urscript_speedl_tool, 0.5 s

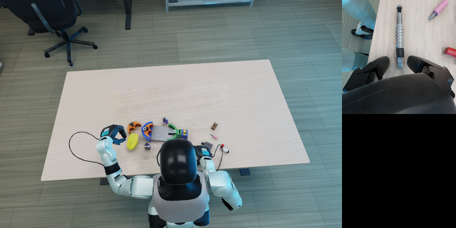R 92 1072 298, -47 88 -11, -23 0 97, 28, tips -11 64 126, -11 99 124, -47 42 56. L -259 931 363, 50 87 -2, 3 0 100, 0, tips 8 75 123, 7 82 124, 46 40 54. Camera 1105, -2 88 47, 100 2 0

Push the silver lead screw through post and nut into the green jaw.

speedl(in_tool([0.001, -0.002, 0.013, -0.01, 0.02, 0.01]), a=5) # right
rq_move(185) # right
set_thumb([0.000, 0.000, 0.000]) # right
set_index([0.000, 0.000, 0.000]) # right
set_middle([0.000, 0.000, 0.000]) # right
speedl(in_tool([0.000, 0.000, 0.000, 0.00, 0.00, 0.00]), a=5) # left
rq_move(255) # left
set_thumb([0.000, 0.000, 0.000]) # left
set_index([0.000, 0.000, 0.000]) # left
set_middle([0.000, 0.000, 0.000]) # left
